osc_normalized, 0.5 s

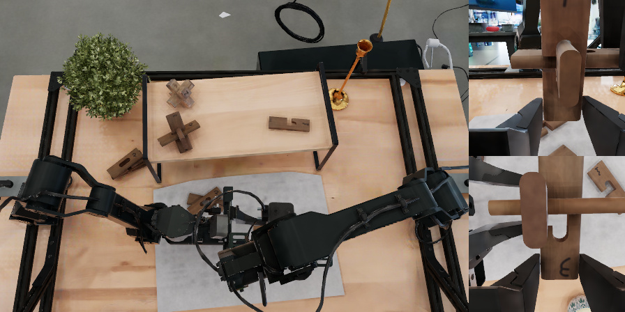R -116 -64 159, 10 -1 -100, -4 -100 1, 28. L -72 -45 119, -2 -100 -2, -100 2 0, 28. Camera -201 26 926, 35 -2 -94, -2 -100 1

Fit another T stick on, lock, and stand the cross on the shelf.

[0.000, 0.000, 0.000, 0.000, 0.000, 0.000, 1.00, 0.002, -0.054, 0.003, 0.000, 0.000, 0.000, 1.00]
